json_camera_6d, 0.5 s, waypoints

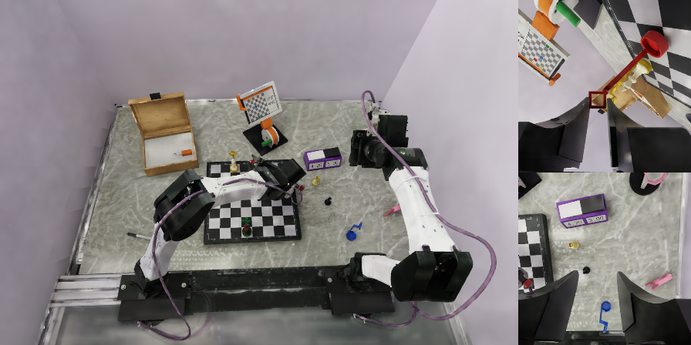R 306 -45 886, -1 -22 98, 100 3 2, 52. L -15 -36 988, -18 -39 90, -51 82 26, 21. Camera 953, 2 -52 -86
{"right": {"position": [0.306, -0.045, 0.886], "rotation": [0.034, -0.975, -0.218, 0.999, 0.030, 0.021], "gripper": 0.052}, "left": {"position": [-0.015, -0.036, 0.988], "rotation": [0.842, 0.412, 0.348, -0.508, 0.822, 0.256], "gripper": 0.021}}

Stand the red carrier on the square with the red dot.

{"right": {"position": [0.306, -0.045, 0.886], "rotation": [0.034, -0.975, -0.219, 0.999, 0.030, 0.021], "gripper": 0.052}, "left": {"position": [-0.013, -0.041, 0.985], "rotation": [0.847, 0.368, 0.383, -0.497, 0.805, 0.325], "gripper": 0.000}}
